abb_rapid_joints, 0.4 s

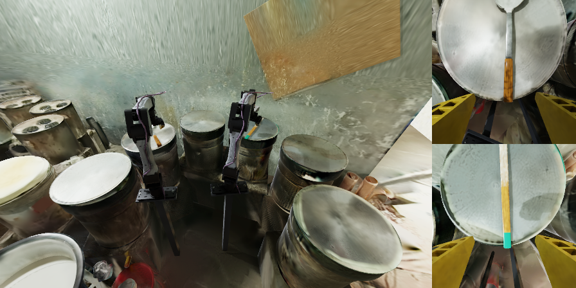R joints -25 107 104 -63 5 11, 392 -401 1008, 32 -25 -92, -61 -79 0, 94. L joints 6 99 93 -67 -7 -20, 376 257 1000, 28 16 -95, 45 -89 -1, 94. Camera -600 -64 1601, 79 -8 -61, -10 -100 0
T_ROB_R: MoveAbsJ [-25.2,107.4,103.5,-63.1,5.0,11.5], vmax, fine, tool0;
T_ROB_R: g_MoveTo 94.0;
T_ROB_L: MoveAbsJ [5.6,98.8,93.1,-67.1,-7.3,-20.4], vmax, fine, tool0;
T_ROB_L: g_MoveTo 93.8;

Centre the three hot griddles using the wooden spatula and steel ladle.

Stop;
